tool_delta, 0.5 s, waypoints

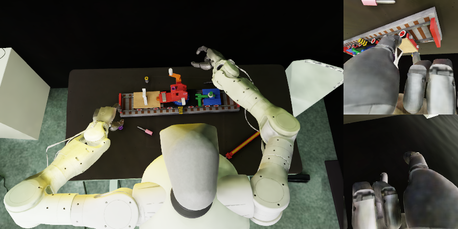R 105 1124 666, -72 64 27, -43 -10 -90, 52, tips -37 -65 203, -34 -125 202, -15 -76 99, 4 -80 92, 22 -87 79. L -257 1156 385, 27 94 21, -28 -13 95, 37, tips -36 82 196, -34 126 195, -12 79 97, 5 80 91, 24 86 80. Camera 1301, -1 95 32, 100 1 0

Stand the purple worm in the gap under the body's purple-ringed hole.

R500500500500500500502t500499500i500500500m500500500r500500500 L567476566503480472502i500500500m500500500
